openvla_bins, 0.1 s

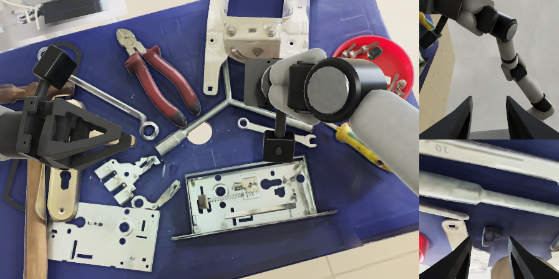R 106 -90 693, 9 -16 98, -100 -5 8, 37. L -108 -3 514, 99 2 -16, -15 -27 -95, 34. Camera 674, -6 -27 -96

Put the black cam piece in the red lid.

128 127 130 128 128 128 103 128 128 128 128 128 128 98
